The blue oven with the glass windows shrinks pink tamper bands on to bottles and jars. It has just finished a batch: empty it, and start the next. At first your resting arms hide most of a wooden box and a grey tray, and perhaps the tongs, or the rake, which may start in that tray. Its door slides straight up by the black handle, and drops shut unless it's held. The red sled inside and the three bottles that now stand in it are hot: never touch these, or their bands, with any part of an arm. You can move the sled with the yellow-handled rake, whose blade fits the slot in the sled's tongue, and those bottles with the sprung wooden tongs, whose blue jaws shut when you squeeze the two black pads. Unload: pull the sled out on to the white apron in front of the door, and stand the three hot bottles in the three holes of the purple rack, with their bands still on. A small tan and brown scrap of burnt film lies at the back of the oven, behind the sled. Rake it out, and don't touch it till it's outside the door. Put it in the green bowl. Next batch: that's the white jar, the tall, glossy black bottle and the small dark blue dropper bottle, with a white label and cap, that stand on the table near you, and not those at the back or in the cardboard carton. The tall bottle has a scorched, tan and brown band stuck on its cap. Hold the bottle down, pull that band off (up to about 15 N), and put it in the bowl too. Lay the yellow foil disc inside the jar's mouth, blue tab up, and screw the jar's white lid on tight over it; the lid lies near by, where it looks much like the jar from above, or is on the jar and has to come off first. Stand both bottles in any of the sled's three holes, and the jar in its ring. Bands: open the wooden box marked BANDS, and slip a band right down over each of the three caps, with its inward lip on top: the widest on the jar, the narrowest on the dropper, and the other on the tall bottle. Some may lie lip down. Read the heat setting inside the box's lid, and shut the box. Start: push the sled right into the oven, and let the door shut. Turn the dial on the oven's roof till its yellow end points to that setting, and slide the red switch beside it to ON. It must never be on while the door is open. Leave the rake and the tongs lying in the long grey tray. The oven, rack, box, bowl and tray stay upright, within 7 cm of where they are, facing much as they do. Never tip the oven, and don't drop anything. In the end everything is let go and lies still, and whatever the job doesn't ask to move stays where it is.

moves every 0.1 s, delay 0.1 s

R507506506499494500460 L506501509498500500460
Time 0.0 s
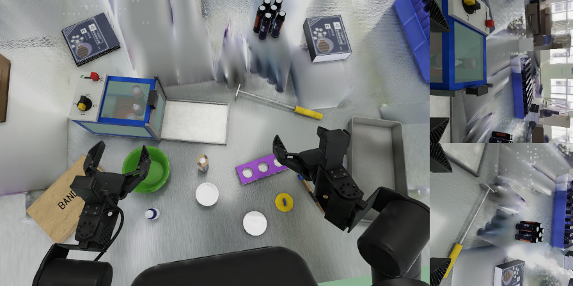C575 R553659305486558581598496520108e594642186 L439659298509526596600501490109e429637153

R514511513499487500460 L513503518497500500460
R524515516499486498460e551463503 L517499525497500500460e484521533
R523517514498485497460 L518499525497500500463e482520536
R523518514498485497474 L518499525497501500479
R523517515498485498484 L519500525497500500488
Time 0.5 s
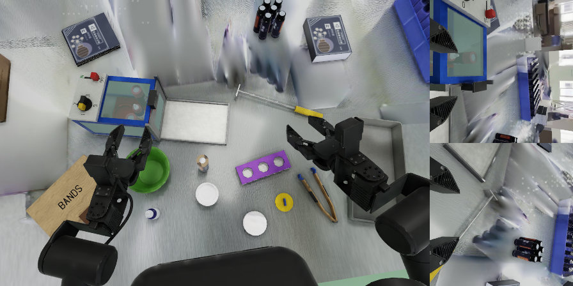C575 R559664312465558573589497545053e610630189 L445661308508534594600501491055e425645166

R522518515498486498493 L517500525497500500495
R522517516498486498500 L518500525497500499500e499516540
R521517516498484499500 L511499516e492508526
R523517518499484499500 L505498507
R524517518499484498500
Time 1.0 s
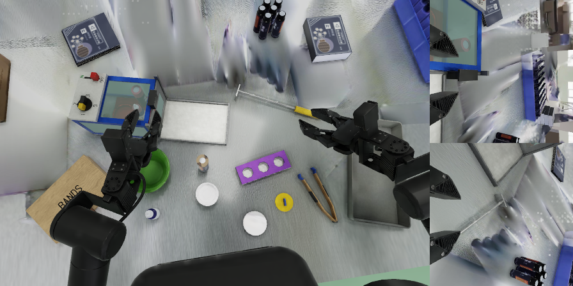C575 R568672320446560559573498569046e620619200 L450661317507537593600500492051e425651179

R522517518498484498500
R523516520498484499500
R523515520499484499500 Le489497502
R515508515500492499500 Le488497503
R512506514500493499500
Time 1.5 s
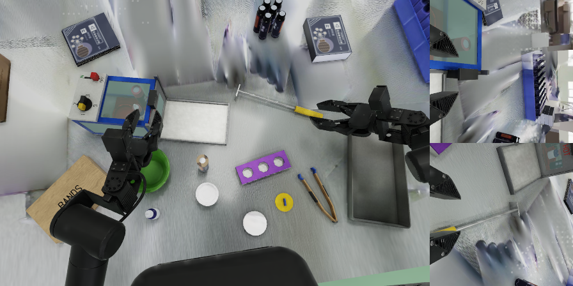C575 R577680327434563541552499585046e622617216 L450661317507537593600500492051e423651180

R511507512500490500500
R513508515500491500500
R507503511500495500500
R505501510500496500500
R505503507500495500500 Le492498502
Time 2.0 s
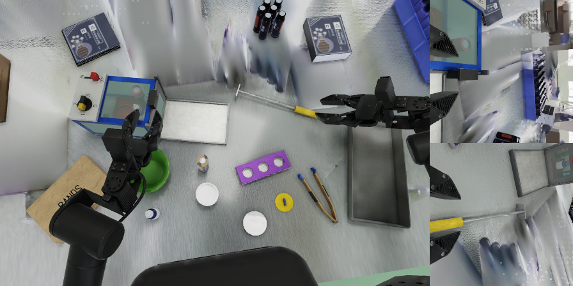C575 R582683331429564531540500592046e618620227 L451661317508537592600500492051e421650180

R506504508500496500500 Le491498502
R505503507500496500500
R504502507500496500500
R504502507500496500500
R504502507501497500500
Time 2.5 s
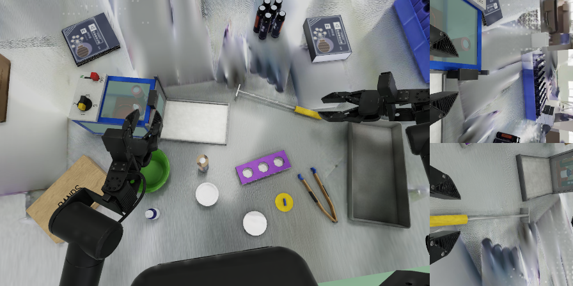C575 R584686333427564524532501595046e614622234 L451661317508537592600500492051e420650180

R503501506501498500500
R501500503
hold
hold
hold
